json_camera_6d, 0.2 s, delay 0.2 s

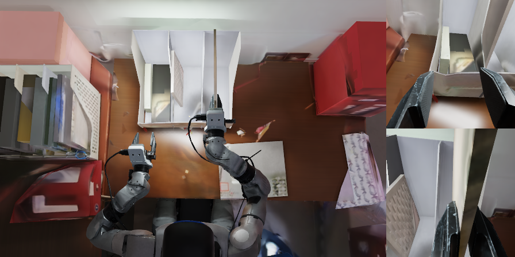R 68 -94 944, 2 -95 30, 100 -1 -8, 7. L -160 24 1037, 4 -90 43, 99 -1 -11, 45. Camera 1176, 0 -19 -98
{"right": {"position": [0.068, -0.094, 0.944], "rotation": [-0.081, -0.298, -0.951, 0.997, -0.006, -0.083], "gripper": 0.007}, "left": {"position": [-0.160, 0.024, 1.037], "rotation": [-0.107, -0.427, -0.898, 0.994, -0.011, -0.113], "gripper": 0.045}}

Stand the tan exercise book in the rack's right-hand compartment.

{"right": {"position": [0.064, -0.111, 0.962], "rotation": [-0.106, -0.315, -0.943, 0.994, -0.013, -0.108], "gripper": 0.000}, "left": {"position": [-0.160, 0.024, 1.037], "rotation": [-0.108, -0.428, -0.897, 0.993, -0.010, -0.115], "gripper": 0.046}}
